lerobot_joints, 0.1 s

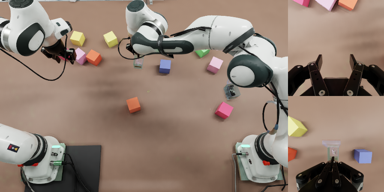R joints 33 54 25 -66 -22 116 66, 497 55 102, 0 0 -100, -13 -99 0, 0. L joints -19 -22 -1 -148 0 126 -14, 380 391 241, 0 0 -100, -12 -99 0, 63. Camera -95 17 1036, 35 1 -94, 0 -100 -1
{"right_j1.pos": 33.3, "right_j2.pos": 54.2, "right_j3.pos": 25.2, "right_j4.pos": -65.6, "right_j5.pos": -22.1, "right_j6.pos": 115.9, "right_j7.pos": 66.4, "right_grip.pos": 0, "left_j1.pos": -19.3, "left_j2.pos": -22.1, "left_j3.pos": -1.3, "left_j4.pos": -148.5, "left_j5.pos": 0.1, "left_j6.pos": 126.5, "left_j7.pos": -14.0, "left_grip.pos": 71}

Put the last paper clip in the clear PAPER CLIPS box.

{"right_j1.pos": 33.0, "right_j2.pos": 51.4, "right_j3.pos": 25.1, "right_j4.pos": -70.4, "right_j5.pos": -22.2, "right_j6.pos": 117.9, "right_j7.pos": 69.6, "right_grip.pos": 23, "left_j1.pos": -19.3, "left_j2.pos": -22.1, "left_j3.pos": -1.3, "left_j4.pos": -148.5, "left_j5.pos": 0.1, "left_j6.pos": 126.5, "left_j7.pos": -14.0, "left_grip.pos": 70}
